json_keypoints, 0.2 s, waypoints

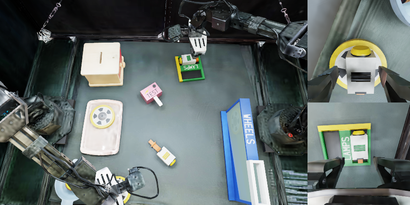R 308 -114 85, 0 5 -100, 99 11 0, 52. L -253 170 41, 0 0 -100, 88 47 0, 59. Camera -201 28 784, 36 2 -93, 4 -100 -1
{"right": {"points": [308.7, -119.0, 205.3, 272.3, -117.5, 85.3, 344.3, -109.5, 85.5]}, "left": {"points": [-253.0, 171.0, 161.4, -218.6, 188.9, 41.2, -288.1, 151.9, 41.6]}}

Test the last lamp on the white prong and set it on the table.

{"right": {"points": [308.7, -118.9, 205.7, 272.2, -117.5, 85.7, 344.4, -109.5, 85.8]}, "left": {"points": [-252.3, 171.6, 160.3, -236.1, 179.8, 40.3, -269.2, 162.4, 40.4]}}
